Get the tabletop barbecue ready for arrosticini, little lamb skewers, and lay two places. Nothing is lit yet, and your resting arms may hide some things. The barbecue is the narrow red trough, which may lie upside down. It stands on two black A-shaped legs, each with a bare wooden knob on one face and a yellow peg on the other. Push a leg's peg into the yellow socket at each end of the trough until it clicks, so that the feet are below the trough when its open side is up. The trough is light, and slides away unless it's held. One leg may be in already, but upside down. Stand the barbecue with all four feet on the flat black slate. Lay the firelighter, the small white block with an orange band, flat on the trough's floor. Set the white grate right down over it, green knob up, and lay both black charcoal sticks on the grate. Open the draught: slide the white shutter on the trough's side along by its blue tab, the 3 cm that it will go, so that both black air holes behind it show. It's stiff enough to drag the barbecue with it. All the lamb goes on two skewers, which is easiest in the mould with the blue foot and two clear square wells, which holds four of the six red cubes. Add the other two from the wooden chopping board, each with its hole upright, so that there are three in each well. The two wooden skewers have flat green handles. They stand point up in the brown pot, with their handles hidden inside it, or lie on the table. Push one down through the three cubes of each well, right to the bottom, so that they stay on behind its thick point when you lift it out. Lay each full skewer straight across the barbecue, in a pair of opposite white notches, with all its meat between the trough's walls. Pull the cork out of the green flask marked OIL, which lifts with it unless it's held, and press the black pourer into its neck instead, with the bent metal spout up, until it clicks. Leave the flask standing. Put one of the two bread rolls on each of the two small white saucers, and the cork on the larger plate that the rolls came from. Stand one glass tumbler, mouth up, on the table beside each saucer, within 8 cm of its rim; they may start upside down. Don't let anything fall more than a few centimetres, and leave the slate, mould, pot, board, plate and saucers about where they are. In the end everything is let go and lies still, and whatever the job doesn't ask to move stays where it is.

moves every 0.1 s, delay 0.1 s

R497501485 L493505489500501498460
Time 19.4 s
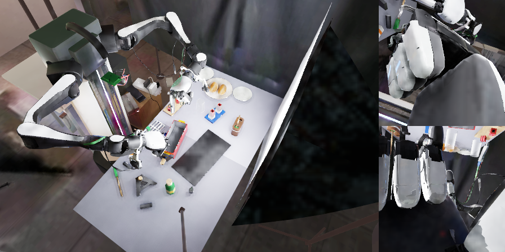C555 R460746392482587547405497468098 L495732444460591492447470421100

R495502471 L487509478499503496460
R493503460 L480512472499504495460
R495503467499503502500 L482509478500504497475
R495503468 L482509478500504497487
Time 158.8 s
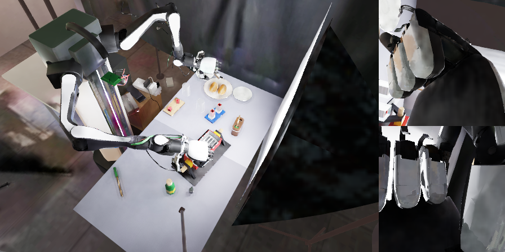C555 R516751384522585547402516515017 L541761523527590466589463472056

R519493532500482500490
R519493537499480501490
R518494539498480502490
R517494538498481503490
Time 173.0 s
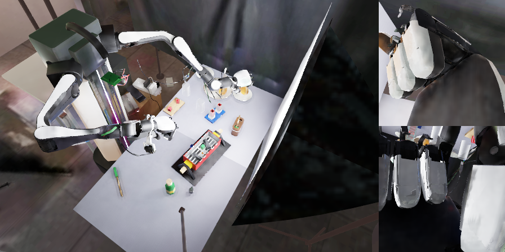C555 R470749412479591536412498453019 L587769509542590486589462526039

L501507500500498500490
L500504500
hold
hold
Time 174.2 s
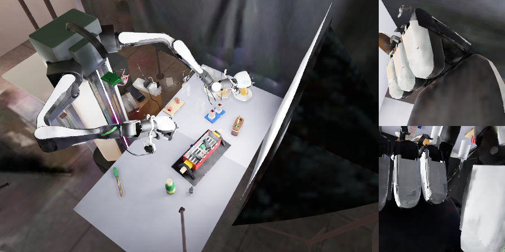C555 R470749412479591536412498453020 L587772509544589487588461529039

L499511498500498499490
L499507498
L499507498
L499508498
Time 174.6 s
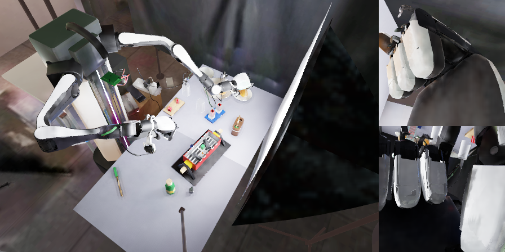C555 R470749412479591536412498453020 L587775509545589488586460531039

L499508499
L500505499
L500503499
L499502498
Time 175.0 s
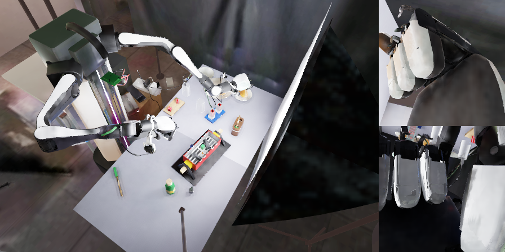C555 R470749412479591536412498453020 L587776510546588489586459531039

L499502498
L499501498
L500501498
L500501499
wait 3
L500500500499501500524
L500500500499501500524
L500500501500500500520
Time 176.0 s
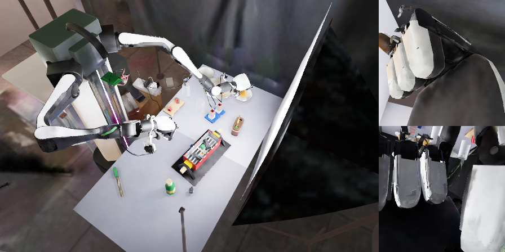C555 R470749412479591536412498453020 L587776509546588488586459531039

L500500500500500500512
L500500500500500500508
L500500501500500500506
L500500500500500500505
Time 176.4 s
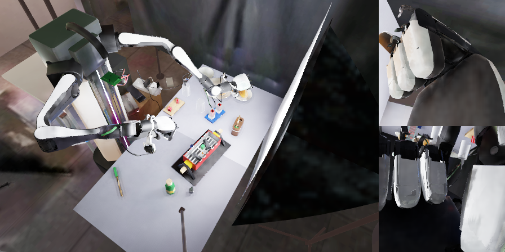C555 R470749412479591536412498453020 L587777509546588488586459531051

L500500500500500500505
L500500500500500500505
L500500500500500500505
L500500500500500500505
L497483502
L495467503
L493466505501504501500
L493472508503508502500
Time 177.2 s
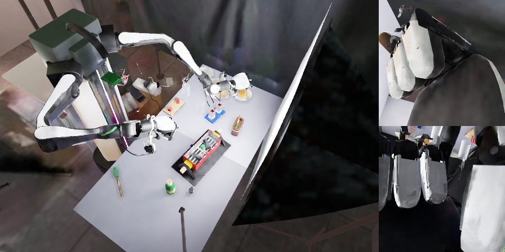C555 R470749412479591536412498453020 L585772508544589487588461529052

L488483511505513505500
L484491510506516507500
L481495510507517509500
L480494509507517509500
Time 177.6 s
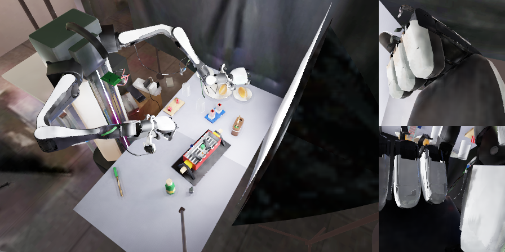C555 R470749412479591536412498453020 L580766511535593487593466510052

L479493508506518508500
L478491510507517508500
L476491511508517508500
L476492509507517508500
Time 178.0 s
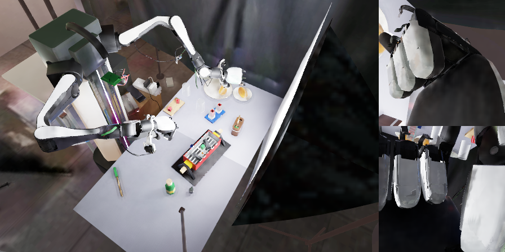C555 R470749412479591536412498453020 L572764513521597488596477484052

L476495508508515508500
L478497506507513507500
L482499504505511506500
L485501504505508505500
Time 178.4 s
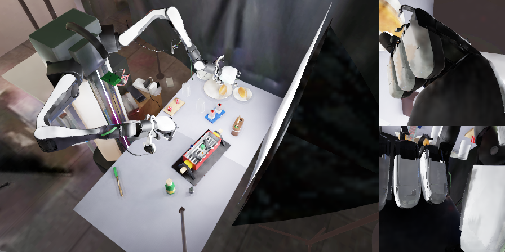C555 R470749412479591536412498453020 L563764514509599493593489464052

L489501503504506503500
L491501501503505502500
L491501501503505502500
L492501501502504503500
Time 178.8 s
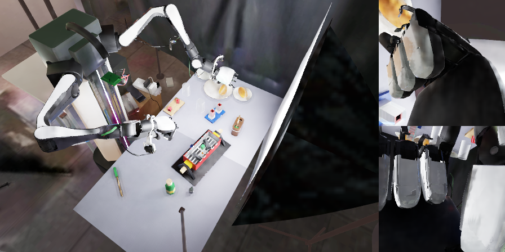C555 R470749412479591536412498453020 L559764515504600498590495456052

L492501501502504503500
L493501502502504502500
L495500501502503501500
L497500501
